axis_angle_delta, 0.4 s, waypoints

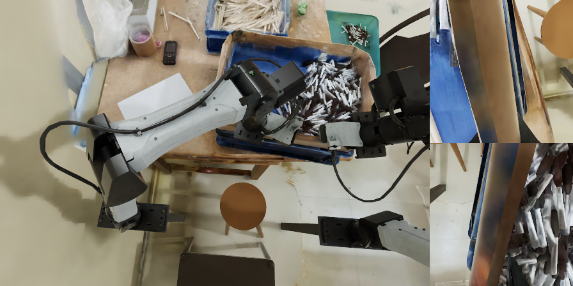R 224 -237 185, 20 14 -97, 97 14 22, 11. L 241 -11 181, 13 -14 -98, -95 26 -17, 14. Camera 8 58 729, 33 6 -94, 7 -100 -3

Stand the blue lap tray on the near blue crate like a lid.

right position: 1.4 0.5 0.3; rotation: 0.56 -0.74 -0.37 4.2; gripper: 0.0
left position: 1.4 -1.3 0.7; rotation: -0.86 -0.51 -0.01 4.9; gripper: 0.0
